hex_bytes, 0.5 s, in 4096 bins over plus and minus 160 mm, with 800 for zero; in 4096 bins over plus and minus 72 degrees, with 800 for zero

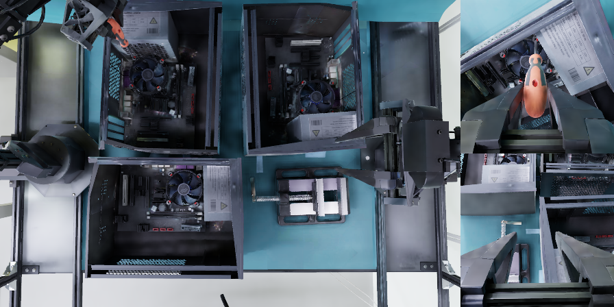R 199 473 20, -71 70 -1, -1 0 100, 42. L -231 581 285, -4 100 -1, 51 3 86, 22. Camera 830, 2 100 5, 100 -2 0

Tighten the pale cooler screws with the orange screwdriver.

800800800800800800668812809839800800800FFF
